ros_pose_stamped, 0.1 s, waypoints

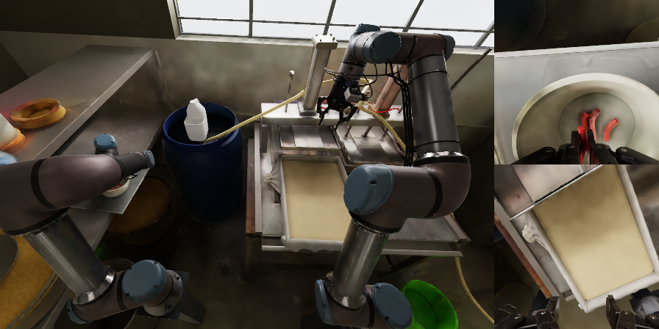R 529 -212 469, -28 13 -95, -42 -91 0, 55. L 464 787 84, 6 34 -94, -99 11 -2, 10. Camera -128 57 934, 67 4 -74, 9 -100 2
right_pose: {position: {x: 0.5291, y: -0.2120, z: 0.4688}, orientation: {x: -0.964, y: 0.214, z: 0.154, w: 0.032}}
right_gripper: {position: 0.0548}
left_pose: {position: {x: 0.4636, y: 0.7873, z: 0.0839}, orientation: {x: -0.658, y: 0.732, z: 0.106, w: 0.137}}
left_gripper: {position: 0.0101}

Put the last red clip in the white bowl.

right_pose: {position: {x: 0.5288, y: -0.2124, z: 0.4684}, orientation: {x: -0.964, y: 0.216, z: 0.152, w: 0.036}}
right_gripper: {position: 0.0552}
left_pose: {position: {x: 0.4625, y: 0.7949, z: 0.0628}, orientation: {x: -0.659, y: 0.733, z: 0.106, w: 0.136}}
left_gripper: {position: 0.0253}
